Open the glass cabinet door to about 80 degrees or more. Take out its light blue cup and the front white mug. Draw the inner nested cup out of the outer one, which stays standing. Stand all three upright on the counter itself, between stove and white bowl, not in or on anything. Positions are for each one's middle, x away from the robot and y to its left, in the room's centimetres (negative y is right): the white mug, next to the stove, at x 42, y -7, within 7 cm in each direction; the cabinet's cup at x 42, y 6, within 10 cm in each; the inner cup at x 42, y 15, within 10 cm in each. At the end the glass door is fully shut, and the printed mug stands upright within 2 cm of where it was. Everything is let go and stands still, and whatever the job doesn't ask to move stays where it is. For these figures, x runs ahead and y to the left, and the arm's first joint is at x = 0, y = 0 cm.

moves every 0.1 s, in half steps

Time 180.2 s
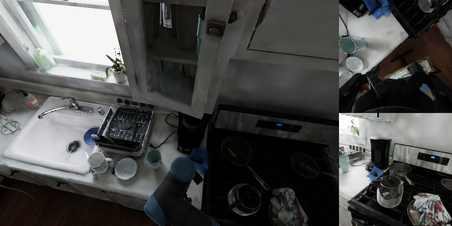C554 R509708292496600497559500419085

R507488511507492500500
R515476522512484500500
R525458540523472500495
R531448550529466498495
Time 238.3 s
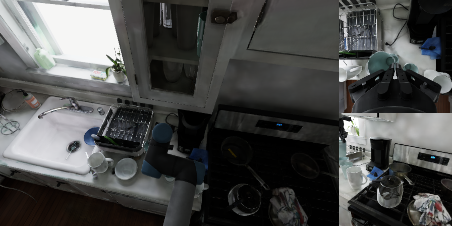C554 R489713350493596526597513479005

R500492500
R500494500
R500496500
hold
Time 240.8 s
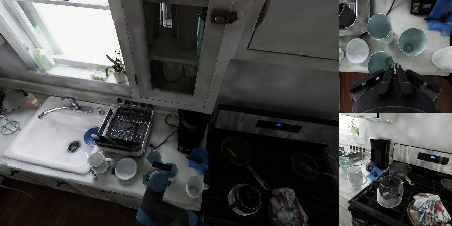C554 R486747317493596527597513479005

R498512499
R499510497
R498508499
R498508499
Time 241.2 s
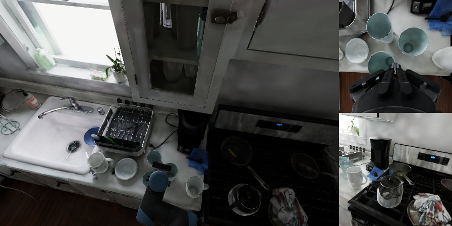C554 R486747317493596527597513479005

R498506499
R500504500
hold
R500504500
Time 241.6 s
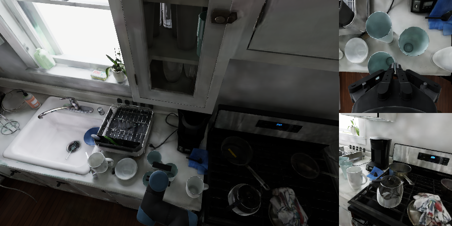C554 R486748317493596526597513479004

R500504500
R500506500
R500506500
R500506500
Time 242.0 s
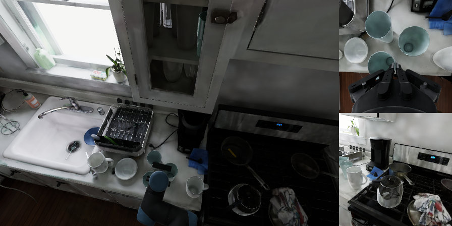C554 R486749317493596526597513479004

R500506500
R500506500
R500506500
R500506500
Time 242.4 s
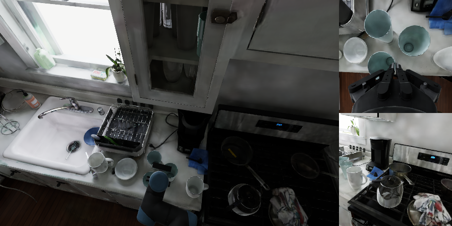C554 R486750317493596526597513479004

R500506500
R500506500
R500506500
R500506500
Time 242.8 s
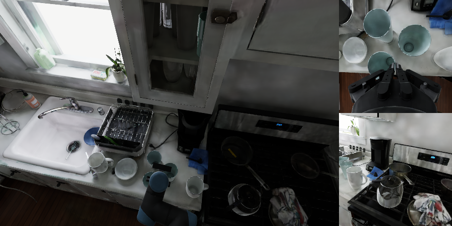C554 R486751317493596526597513479004

R500506500
R500506500
R500500500
hold
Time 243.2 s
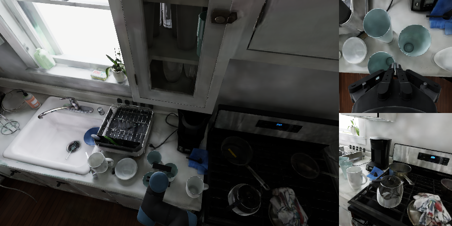C554 R486751317493596527597513479004

hold
hold
hold
R500500500500500500514
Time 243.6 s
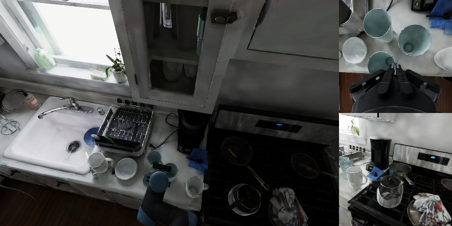C554 R486751317493596526597513479004

R500500500500500500512
R500500500500500500512
hold
hold
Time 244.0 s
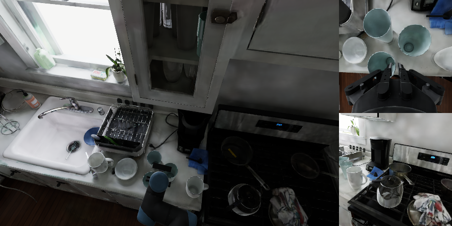C554 R486751317493596526597513479017

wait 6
R502488497
R501478494
R503460490
R504450489
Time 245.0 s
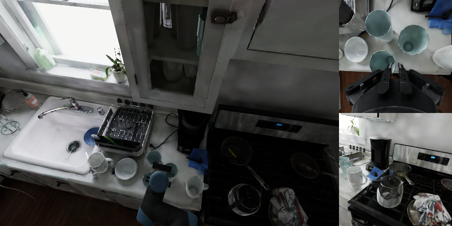C554 R486747316493596526597513479017

R505436484
R501434482
R499428478
R497426477
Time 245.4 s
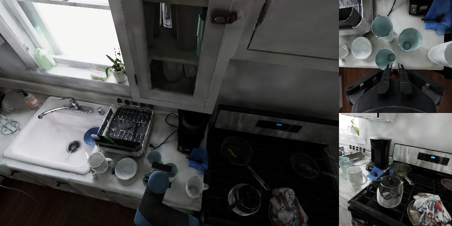C554 R486736312493596526597513479017

R495424476503500499539
R495428476503500499539
R498440480503500499540
R499448486501500498540
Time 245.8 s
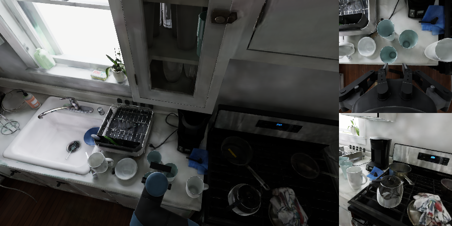C554 R485725308493596526597513479047

R501466491501500498540
R499476495501500498532
R499488497502500501520
R500490500502500501508
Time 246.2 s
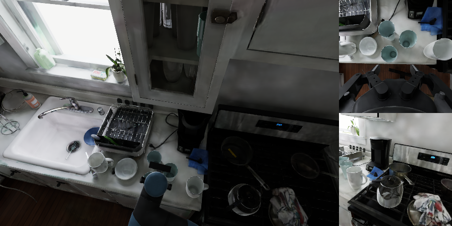C554 R485722307493596526597513479084

R502494501
R500494500
R500494500
R501494498
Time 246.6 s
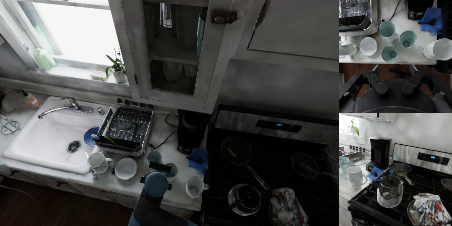C554 R485721307493596526597513479084

R502498501
R500498500
hold
hold
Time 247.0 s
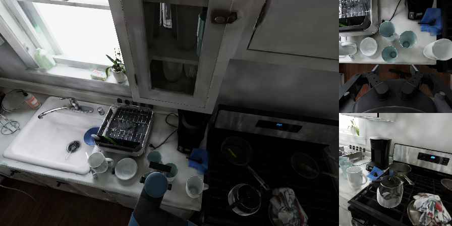C554 R485721307493596527597513479084

hold
hold
hold
hold
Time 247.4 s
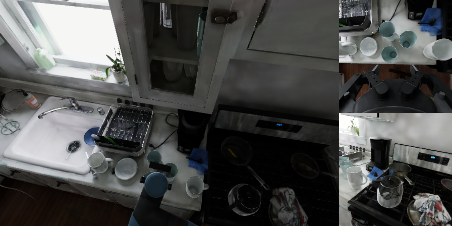C554 R485721307493596527597513479084

hold
hold
hold
hold
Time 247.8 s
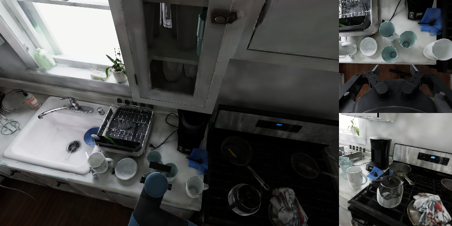C554 R485721307493596527597513479084

done
